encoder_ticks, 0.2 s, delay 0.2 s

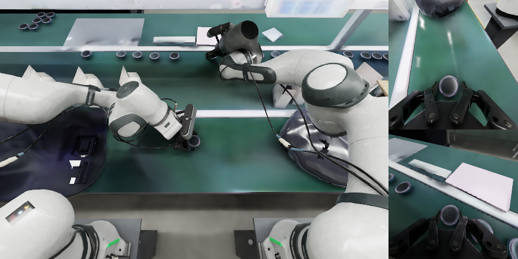R joints -17 86 51 -57 -68 157 7, 872 -103 21, 55 29 -78, 46 -89 0, 53. L joints 55 71 -61 -141 82 153 31, 362 2 19, -9 -54 -84, -98 18 -1, 70. Camera 62 3 704, 46 -1 -89, -1 -100 0
1855,3028,2629,1405,1273,3836,2132,53,2670,2858,1358,449,2977,3794,2395,70

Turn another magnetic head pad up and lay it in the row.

1856,3028,2629,1405,1273,3836,2132,70,2670,2856,1359,448,2983,3796,2385,26
